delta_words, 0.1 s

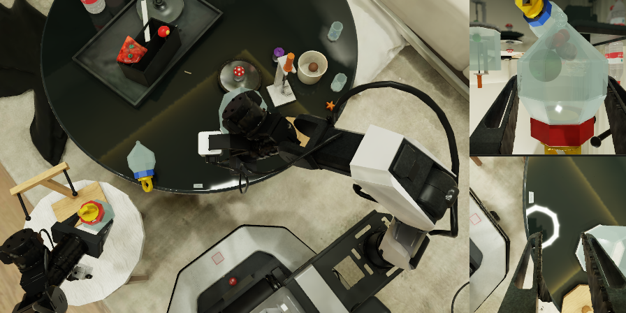R -24 777 239, -57 82 9, -2 -12 99, 30. L -309 852 117, 27 58 77, -95 0 32, 66. Camera 992, 0 96 29, 100 0 0

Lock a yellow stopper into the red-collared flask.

R right 0 tipaway 0 close 1 L left 12 up 2 away 13 ccw 1 close 14
